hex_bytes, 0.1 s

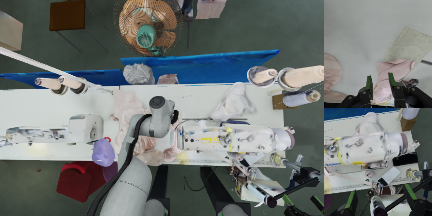R 425 517 -279, 0 87 49, 100 0 -1, 88. L -33 864 -60, 11 93 -35, 89 6 45, 35. Camera 912, -9 99 6, 100 9 0

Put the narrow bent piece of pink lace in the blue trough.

8008008008008008000007ED7FD8288037E682497E
